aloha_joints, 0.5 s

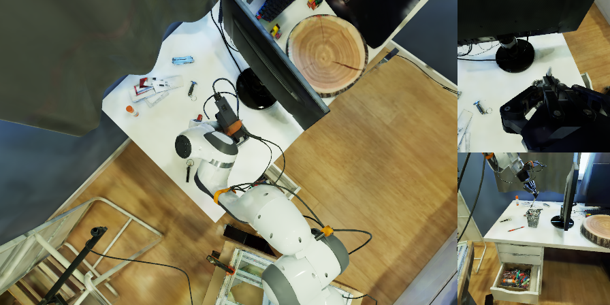R joints 25 29 28 -102 -58 118 -58, 529 420 251, 49 -31 -81, -61 -79 -6, 10. Camera 298 366 1474, 10 4 -99, 35 -94 0
[0.437, 0.507, 0.486, -1.773, -1.018, 2.054, -1.004, 0.11]

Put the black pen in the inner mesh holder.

[0.453, 0.511, 0.476, -1.775, -1.069, 2.023, -1.063, 0.00]
